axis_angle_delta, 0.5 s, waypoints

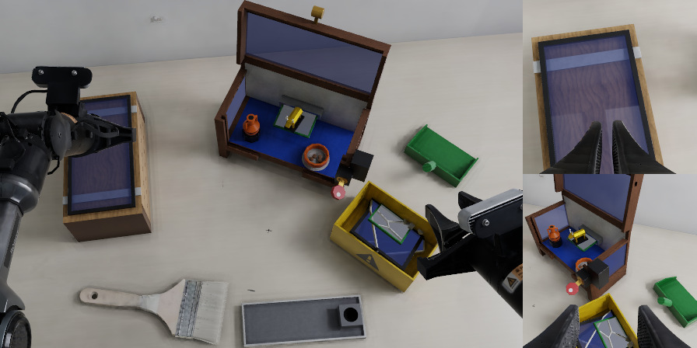R 261 -236 274, 85 22 -48, 25 -97 0, 41. L 495 231 168, 52 -10 -85, -16 -99 2, 9. Camera 4 33 950, 44 -6 -89, -13 -99 0

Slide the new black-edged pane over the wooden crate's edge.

right position: 0.0 0.0 0.0; rotation: -0.83 -0.53 -0.19 0.1; gripper: 4.1
left position: 0.1 5.5 -3.1; rotation: 0.18 0.58 0.79 8.7; gripper: 0.0
